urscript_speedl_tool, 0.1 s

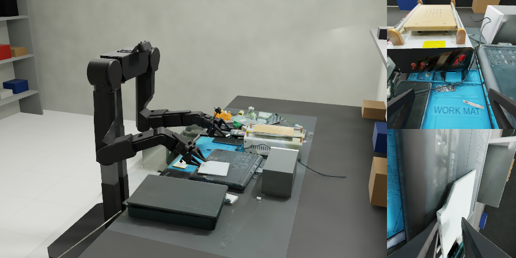R 41 767 1656, 81 55 -21, 54 -83 -13, 30. L 171 733 1954, 87 39 -32, -34 -2 -94, 99. Camera 826, 0 34 94, 100 0 0

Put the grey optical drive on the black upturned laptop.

speedl(in_tool([-0.002, -0.023, -0.042, 0.47, -0.01, 0.01]), a=5) # right
rq_move(167) # right
speedl(in_tool([0.000, 0.000, 0.000, 0.00, 0.00, 0.00]), a=5) # left
rq_move(2) # left
